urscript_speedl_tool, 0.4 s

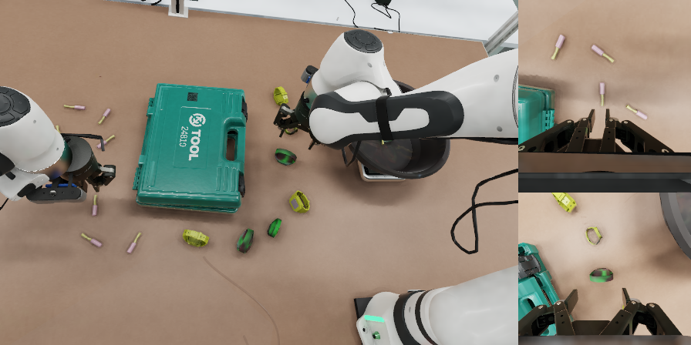R 245 740 458, 0 100 -1, 93 -1 -36, 78. L -237 794 310, 0 100 1, -99 0 -13, 23. Camera 851, 18 89 43, 98 -20 0

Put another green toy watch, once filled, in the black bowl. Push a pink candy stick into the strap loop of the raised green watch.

speedl(in_tool([-0.003, -0.005, 0.040, 0.00, 0.00, 0.00]), a=5) # right
rq_move(35) # right
speedl(in_tool([0.000, 0.000, 0.000, 0.00, 0.00, 0.00]), a=5) # left
rq_move(189) # left
